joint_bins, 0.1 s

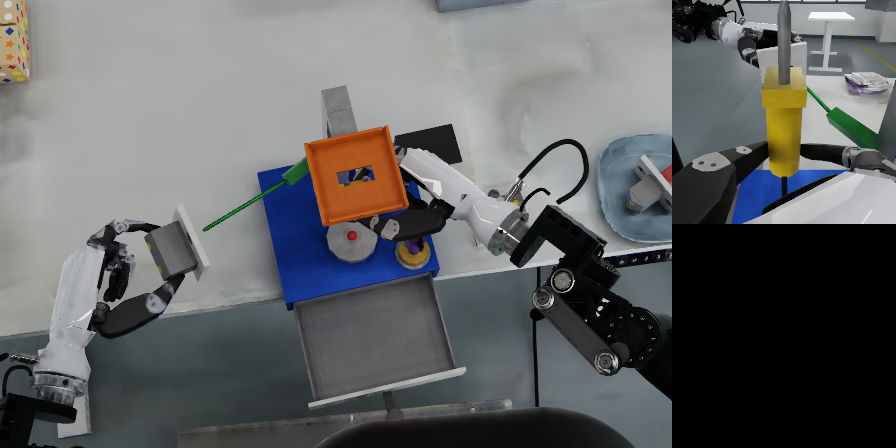R joints 34 -16 33 68 -70 -1 14, 414 -1 176, -17 97 -14, 98 18 0, 21, tips -15 123 191, -16 172 200, -26 128 150, -48 134 144, -69 139 137. L joints -9 46 -26 -97 53 44 -22, 370 205 175, 42 -91 0, 90 41 12, 51, tips 57 120 194, 59 193 202, 60 136 146, 80 139 136, 101 145 128. Camera 95 35 1181, 29 -1 -96, -5 -100 0

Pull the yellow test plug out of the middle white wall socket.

128 128 128 128 128 128 128 12 128 128 128 128 128 128 128 128 128 128 128 128 128 128 128 129 126 127 128 127 128 128 89 128 128 128 128 128 128 128 128 128 128 128 128 128 128 128
